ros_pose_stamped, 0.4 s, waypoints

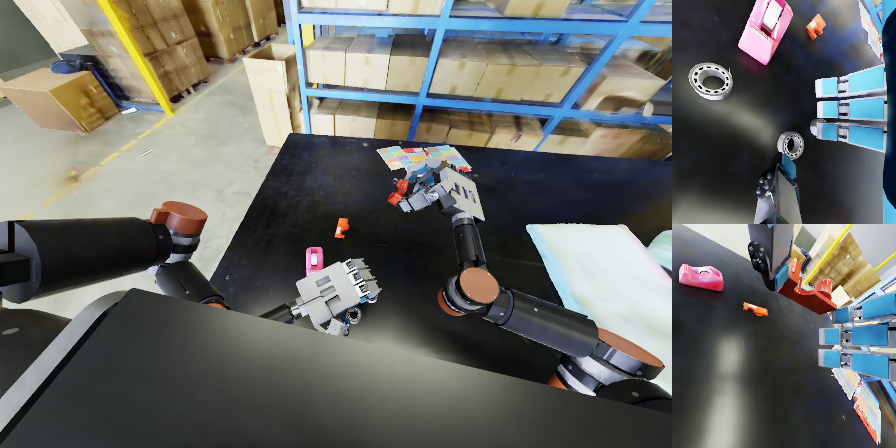R 601 -89 215, 16 55 -82, -90 43 12, 67, tips -99 -51 144, -129 -154 145, -83 -144 139, -56 -158 135. L 319 18 48, 16 -2 -99, 93 -34 16, 51, tips -101 61 138, -105 124 139, -79 142 138, -49 152 132. Base. Head 12 52. Camera 129 13 650, 61 14 -78, 21 -98 -1
right_pose: {position: {x: 0.6008, y: -0.0891, z: 0.2148}, orientation: {x: -0.495, y: 0.815, z: 0.205, w: 0.220}}
right_gripper: {position: 0.0669}
right_thumb: {thumb_x: -0.0988, thumb_y: -0.0506, thumb_z: 0.1442}
right_index: {index_x: -0.1288, index_y: -0.1537, index_z: 0.1448}
right_middle: {middle_x: -0.0834, middle_y: -0.1436, middle_z: 0.1387}
right_ring: {ring_x: -0.0559, ring_y: -0.1584, ring_z: 0.1352}
left_pose: {position: {x: 0.3185, y: 0.0181, z: 0.0482}, orientation: {x: 0.816, y: 0.572, z: 0.061, w: 0.054}}
left_gripper: {position: 0.0508}
left_thumb: {thumb_x: -0.1008, thumb_y: 0.0607, thumb_z: 0.1381}
left_index: {index_x: -0.1048, index_y: 0.1243, index_z: 0.1390}
left_middle: {middle_x: -0.0789, middle_y: 0.1418, middle_z: 0.1380}
left_ring: {ring_x: -0.0488, ring_y: 0.1516, ring_z: 0.1320}
base: {forward: 0.0000, left: 0.0000, turn_left: 0.000}
head: {pan: 0.201, tilt: 0.901}

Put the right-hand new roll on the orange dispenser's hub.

right_gripper: {position: 0.0654}
right_thumb: {thumb_x: -0.0990, thumb_y: -0.0504, thumb_z: 0.1442}
right_index: {index_x: -0.1286, index_y: -0.1534, index_z: 0.1448}
right_middle: {middle_x: -0.0835, middle_y: -0.1437, middle_z: 0.1387}
right_ring: {ring_x: -0.0562, ring_y: -0.1590, ring_z: 0.1354}
left_pose: {position: {x: 0.3182, y: 0.0175, z: 0.0187}, orientation: {x: 0.817, y: 0.571, z: 0.062, w: 0.053}}
left_gripper: {position: 0.0529}
left_thumb: {thumb_x: -0.1009, thumb_y: 0.0609, thumb_z: 0.1380}
head: {pan: 0.199, tilt: 0.899}
